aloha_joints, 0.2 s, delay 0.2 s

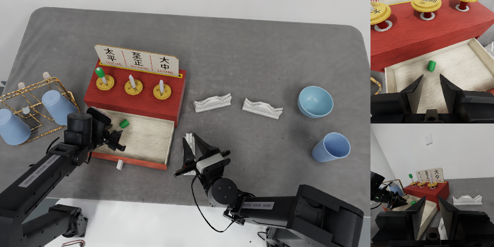R joints 67 88 16 74 37 10, 247 -27 161, 88 47 -2, 46 -86 -20, 32. L joints -6 72 28 -5 14 16, 302 222 55, 59 -31 -75, -45 -89 1, 38. Camera -1 -8 876, 38 0 -92, 5 -100 2
[-0.107, 1.249, 0.490, -0.088, 0.241, 0.273, 0.42, 1.161, 1.531, 0.275, 1.286, 0.654, 0.177, 0.36]

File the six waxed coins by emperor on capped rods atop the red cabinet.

[-0.082, 1.296, 0.521, -0.097, 0.286, 0.345, 0.43, 1.161, 1.531, 0.275, 1.286, 0.654, 0.177, 0.37]
